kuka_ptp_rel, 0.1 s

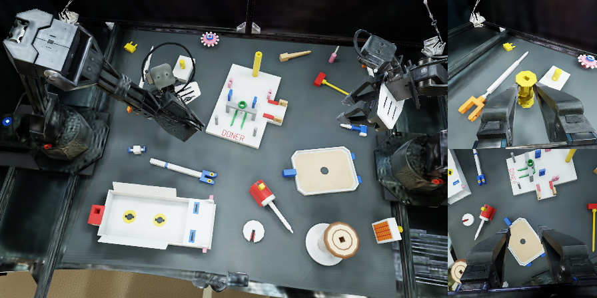R joints -7 -43 40 -3 56 21, 33 -205 240, 11 58 -81, 91 -38 -15, 40. L joints -1 22 33 54 90 -155, 174 228 80, 82 46 -33, 51 -86 7, 18. Camera -305 21 802, 38 2 -93, 9 -100 1

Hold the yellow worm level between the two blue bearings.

R: PTP_REL {A1 -1.24, A2 0.70, A3 -1.20, A4 1.77, A5 -0.92, A6 -0.42}
R: GRIP(40.1)
L: PTP_REL {A1 0.07, A2 -0.70, A3 -0.71, A4 -0.29, A5 -0.88, A6 -0.18}
L: GRIP(0.0)
